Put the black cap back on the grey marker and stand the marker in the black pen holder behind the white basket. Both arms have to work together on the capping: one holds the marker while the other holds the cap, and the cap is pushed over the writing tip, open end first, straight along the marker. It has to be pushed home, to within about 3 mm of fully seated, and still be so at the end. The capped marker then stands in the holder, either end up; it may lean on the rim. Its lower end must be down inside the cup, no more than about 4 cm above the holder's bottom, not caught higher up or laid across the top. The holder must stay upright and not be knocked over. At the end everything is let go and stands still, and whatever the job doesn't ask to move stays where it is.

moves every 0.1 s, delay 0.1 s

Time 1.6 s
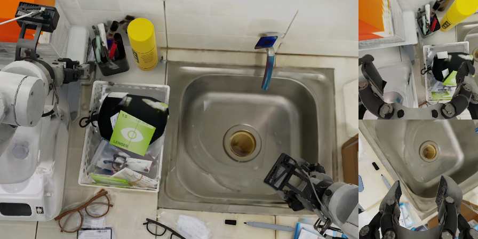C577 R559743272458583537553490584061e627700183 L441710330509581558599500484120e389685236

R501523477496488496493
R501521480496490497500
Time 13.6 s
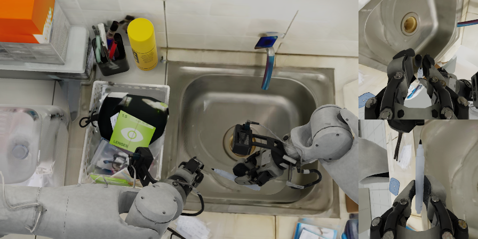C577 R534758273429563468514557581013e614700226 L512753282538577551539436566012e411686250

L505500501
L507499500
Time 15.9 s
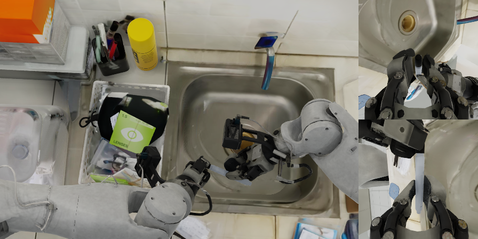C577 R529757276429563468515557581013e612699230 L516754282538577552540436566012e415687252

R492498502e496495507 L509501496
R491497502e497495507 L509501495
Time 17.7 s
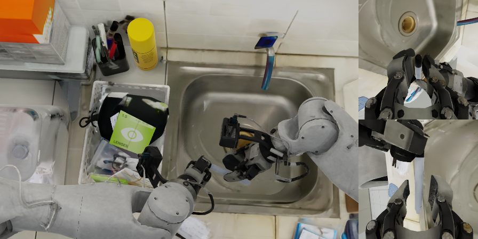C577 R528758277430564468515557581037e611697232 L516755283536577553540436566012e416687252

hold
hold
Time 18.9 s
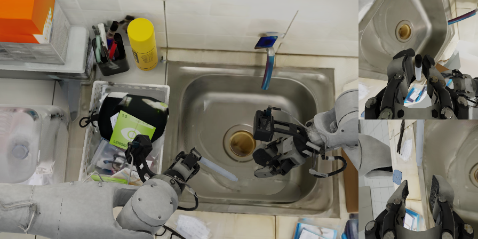C577 R546748280430564469516557581038e617691228 L509748288540570558551430549012e407680250

Re500490504 L480481517508506504490
Re501489504 L476478521510506505490
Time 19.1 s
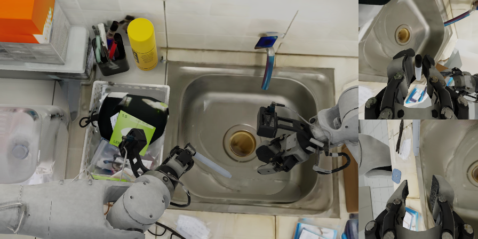C577 R545748280429563468515557581038e617690228 L505744291541568560555429543012e403676249

R502500501 L485486513506503503490
L486488513505503503490
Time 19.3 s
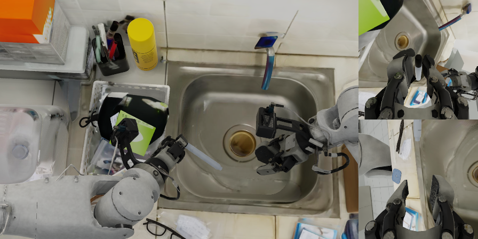C577 R546748280430564468515557581038e617689229 L502741294541566563558428538012e401674247

L483484517506504504490
L477479524508503505490
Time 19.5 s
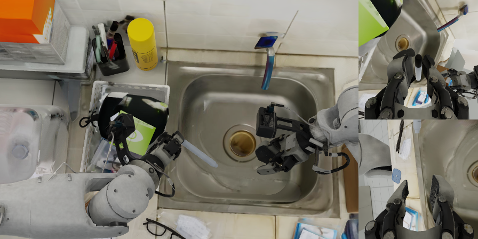C577 R546748280430564468516557581038e617688229 L499739297542565563561428534012e399671246

L485487516505502503490
Re500492503 L485488517505502504490
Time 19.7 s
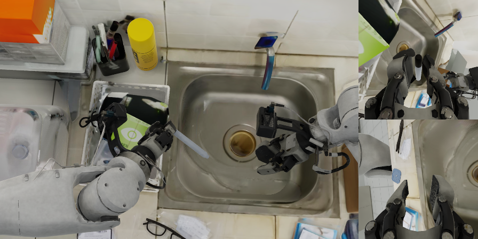C577 R546748280430564468516557581038e617688229 L495734302541563566564428528012e395668244

Re500491503 L481486521506503505490
L477482527508502506490e488493490
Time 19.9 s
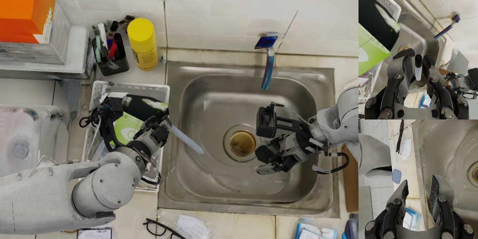C577 R546748280430564468515557581038e617687229 L493732304541562567566429525012e394667243

L484489518505501504490e493498494
L486490518504500503490
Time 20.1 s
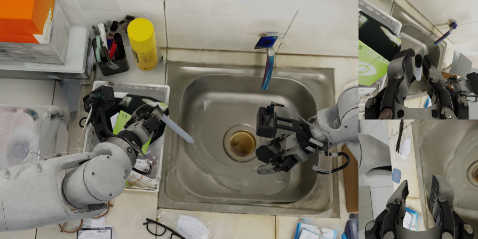C577 R546748280430564468516557581038e617686230 L488729309539560570570431520012e392665241

L482487524506501506490
L477485529507501507490
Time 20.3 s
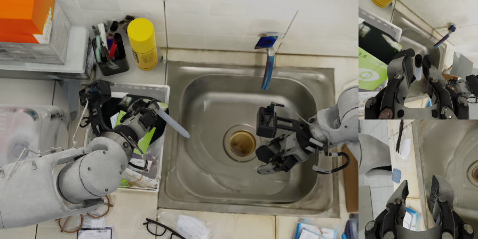C577 R546748280430564468516557581038e617686230 L486727312539559571571432517012e391664240

L485491519504501504490
L485493520504500505490
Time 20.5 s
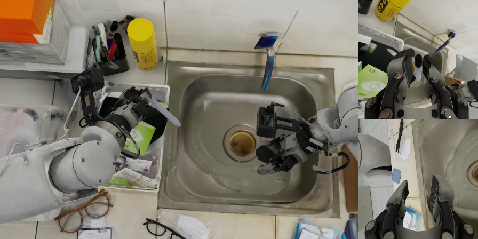C577 R546748280430564468516557581038e617686230 L481724318537557573575435513012e391662239

Re500493502 L482492525505500507490
Re500493502 L479489531507500508490
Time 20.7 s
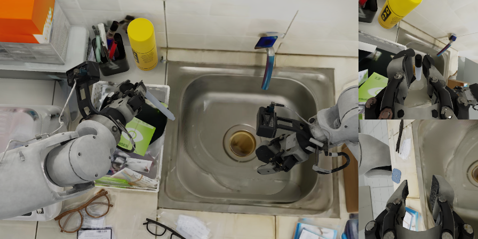C577 R546748280430564469516557581038e617685230 L478723323534556575578438511012e391660239

L487494520504500506490
L487497520503500507490
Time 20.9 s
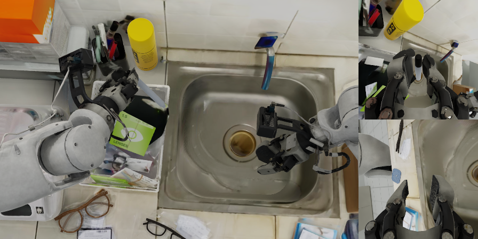C577 R546748280430564469516557581038e617684230 L474721328532555577580441509012e391659240

L485497526505500509490
L480495533506499510490e506500506
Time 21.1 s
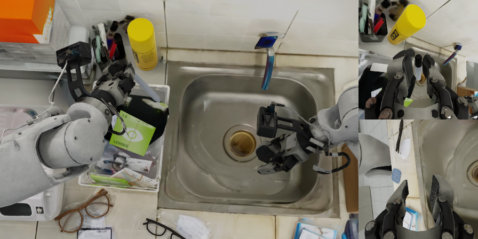C577 R546748280430564469516557581038e617684230 L473721331530555578583445507012e392658240

L487497520503500506490e504502503
L488500520503499507490
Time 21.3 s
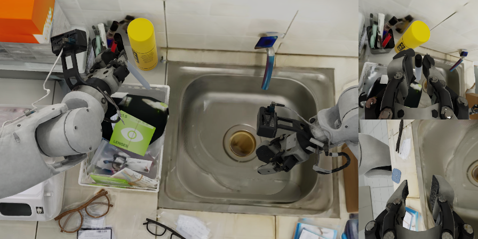C577 R546748280430564469516557581038e617684230 L469720337526554580587450505012e393658241

L485501527505499511490
L483501530505499512490
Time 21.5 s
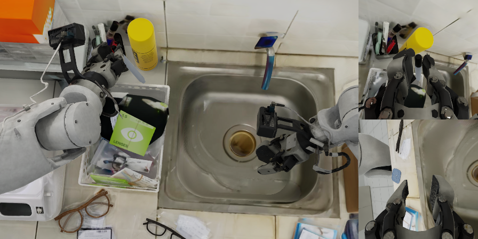C577 R546748280430564469516557581038e617684230 L465720343521553582590457504012e395658243

L483504530504498514490
L484505529504498514490
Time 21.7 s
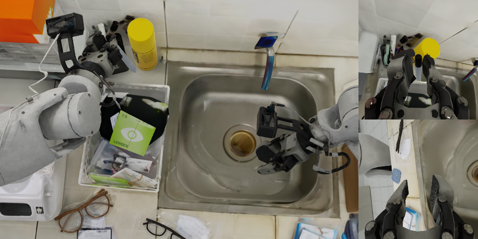C577 R546748280430564469516557581038e617684230 L463720347517552584593463504012e398657245

L488504523503499511490
Re500495502 L489505519502498510490
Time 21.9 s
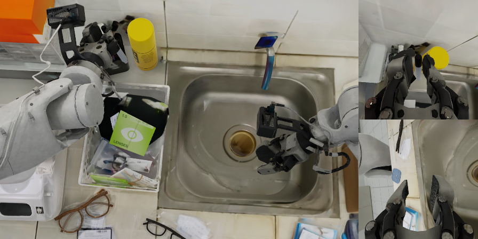C577 R546748280430564468516557581038e617684230 L460721353511551585596472504012e402657247

Re500494502 L491505516501498510490
L494505513501499509490
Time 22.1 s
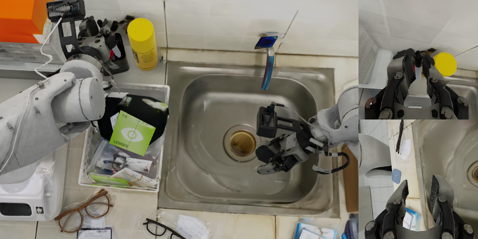C577 R546748280430564469516557581038e617683230 L457722357505551586598480505012e405656249

L494503511501499508490
L495503508501499506490
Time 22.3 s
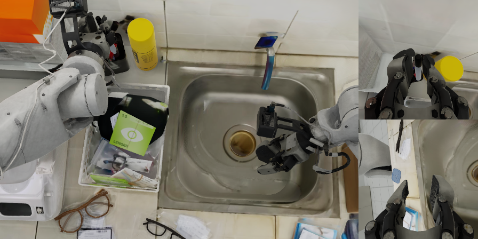C577 R546748280430564469516557581038e617683231 L456723359503550586599484506012e407656250

L498502505501500503490
L498502504500500503490
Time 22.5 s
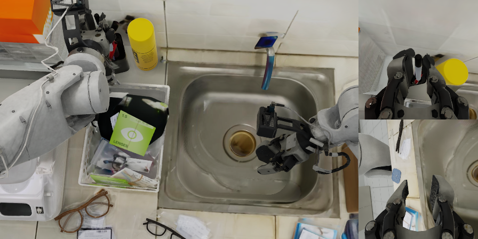C577 R546748280430564468516557581038e617683231 L455723361500550587599488506012e409656251

L497503504500499505490
L497503505500499505490
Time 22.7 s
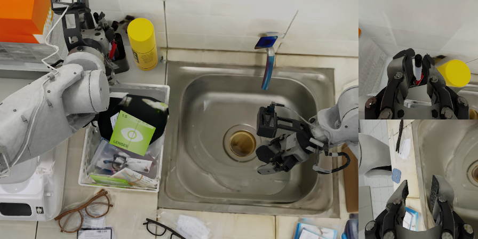C577 R546748280430564468516557581038e617683231 L455723361499550587599490507012e410656252

L498502506500500505490
L497502506500500505490
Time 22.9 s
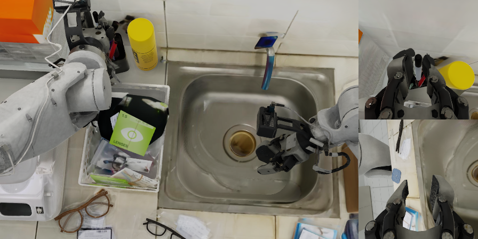C577 R546748280430564468516557581038e617683231 L454724362497550587600494507012e412656252

L498501503501499503490
hold
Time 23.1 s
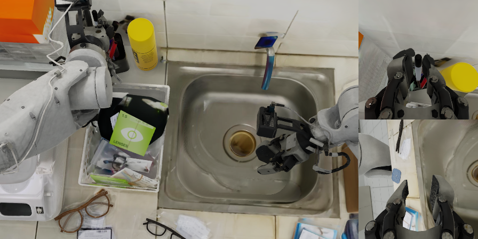C577 R546748280430564468516557581038e617683231 L453724363495549587600496508012e413656253

hold
L502502500
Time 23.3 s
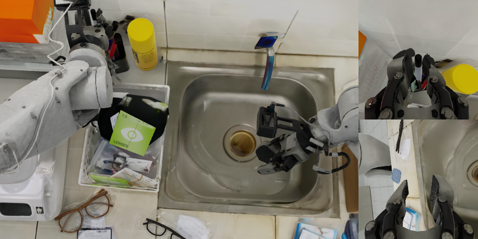C577 R546748280430564468516557581038e617683231 L453724363494549587600497508012e413656253

L502501500
hold
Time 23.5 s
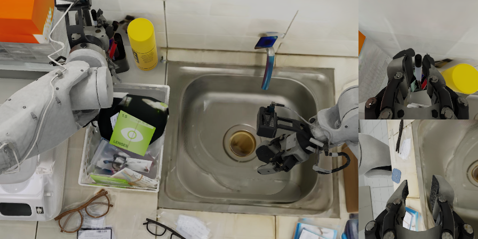C577 R546748280430564468516557581038e617683231 L453724363494549587600497508012e413657253

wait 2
L501506502500503499490
L501512505500505499490
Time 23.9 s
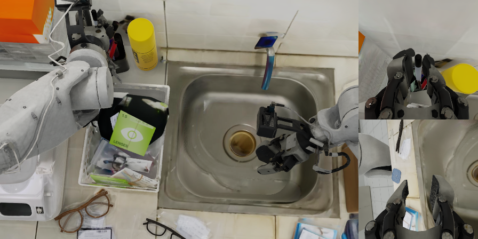C577 R546748280430564468516557581038e617683231 L454724364495549587600497507012e413657253

L497526504500504500490
L496535502
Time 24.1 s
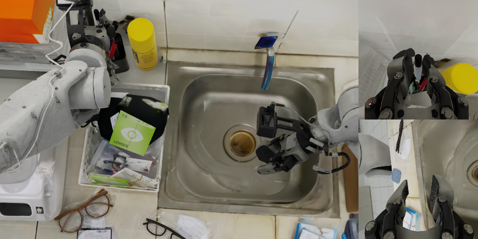C577 R546748280430564468516557581038e617683231 L454728365499548588600496503012e413659253

L499532500
L500528499
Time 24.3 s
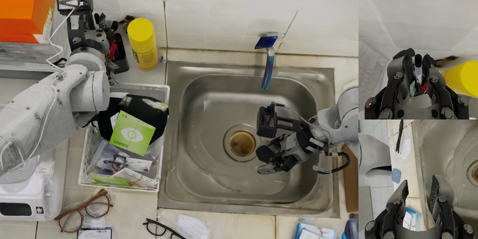C577 R546748280430564468516557581038e617683231 L453733365499549587600496503012e414662254

L500525500
L500526499
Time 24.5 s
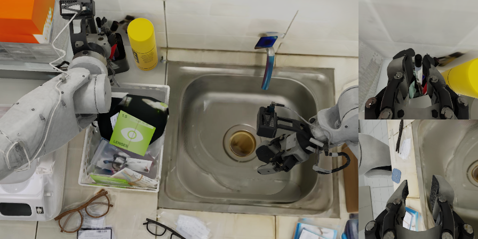C577 R546748280430564468516557581038e617683231 L453738365499548588600496503012e415665255

L500520500
L500515500
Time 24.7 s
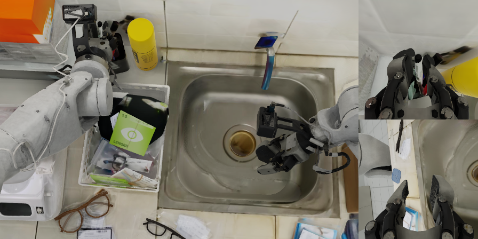C577 R546748280430564468516557581038e617683231 L453743365499549587600496503012e416668255

L500513500e500512499
L500511499e499511499
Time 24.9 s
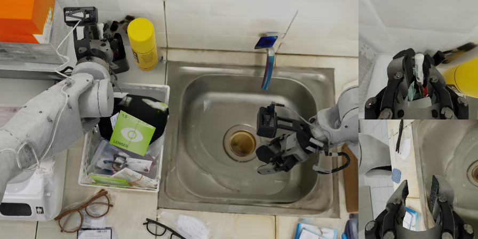C577 R546748280430564468516557581038e617683231 L454746365500548588600496502012e417671255

L499510499
L497508500
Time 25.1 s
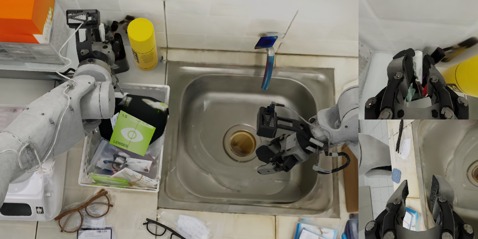C577 R546748280430564468516557581038e617683231 L453748365500549587600496503012e417673255

L499507500
L502507500
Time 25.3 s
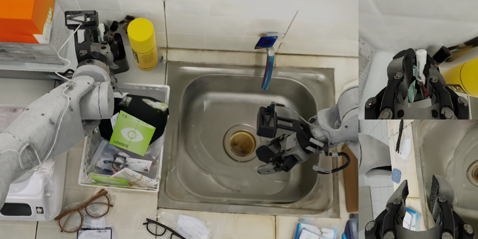C577 R546748280430564468516557581038e617683231 L453749365499549587600496503012e417674255

L501507500
L501504500
